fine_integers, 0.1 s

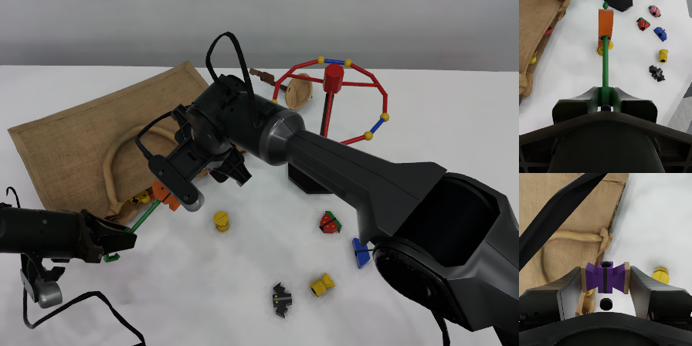R 391 110 141, 36 23 -90, -57 -71 -41, 48. L 261 225 114, 25 -69 -68, -60 -66 45, 17. Camera 4 1 698, 54 4 -84, 3 -100 -2
39129,11013,14050,-25932,9591,-3795,4764,26102,22504,11390,23091,-6730,6216,1748

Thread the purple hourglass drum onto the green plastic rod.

38190,12575,14771,-26178,8393,-3831,460,26098,22506,11407,23097,-6716,6210,60
